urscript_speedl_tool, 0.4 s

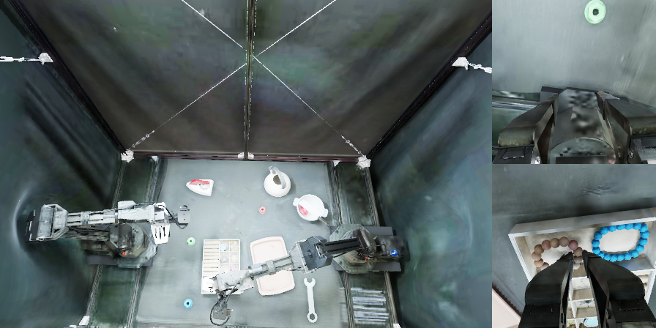R -61 1218 65, -3 100 0, -100 -3 8, 8. L -300 1120 262, 0 100 0, 20 0 -98, 40. Camera 1251, 2 90 44, 100 -2 0

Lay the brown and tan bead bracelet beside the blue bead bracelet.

speedl(in_tool([0.000, 0.001, 0.001, -0.02, 0.00, 0.00]), a=5) # right
rq_move(255) # right
speedl(in_tool([0.000, 0.000, 0.000, 0.00, 0.00, 0.00]), a=5) # left
rq_move(90) # left
